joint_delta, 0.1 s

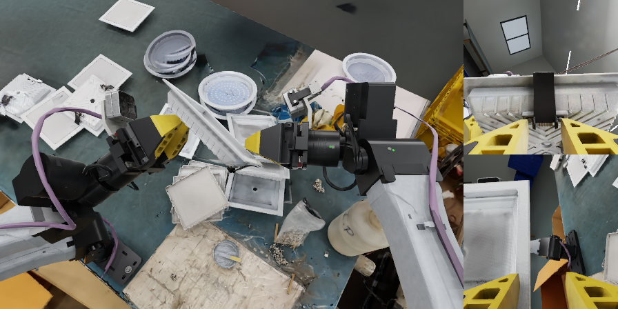R joints 35 121 115 -45 -75 18, 298 97 285, -42 88 -21, 42 -1 -91, 34. L joints -24 28 17 35 4 -79, 233 195 345, 81 -43 40, -44 -1 90, 24. Camera 95 1 689, 37 26 -89, 57 -82 0

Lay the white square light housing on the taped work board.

R511480492509506506501 L500500500500498500476
